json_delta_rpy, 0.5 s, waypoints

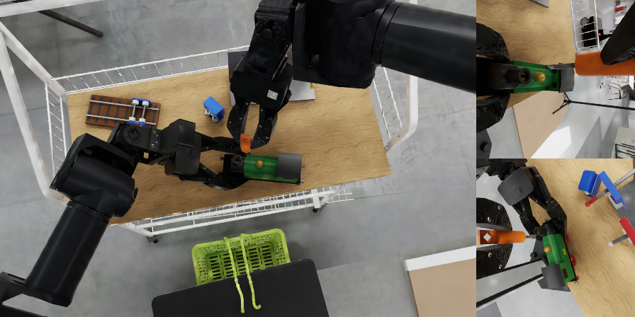R 403 -91 238, -37 24 -90, -60 -80 3, 19. L 390 -89 84, -28 -82 -50, -95 32 0, 48. Camera 205 -27 979, 23 -6 -97, -24 -97 0

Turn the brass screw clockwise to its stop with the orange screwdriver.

{"right": {"position": {"x": -3.6, "y": 14.5, "z": -4.7}, "rotation": {"roll": 0.0, "pitch": -0.1, "yaw": 14.2}, "grip": 0.00}, "left": {"position": {"x": 0.1, "y": 0.7, "z": -0.6}, "rotation": {"roll": 0.1, "pitch": 0.4, "yaw": 0.2}, "grip": 0.06}}
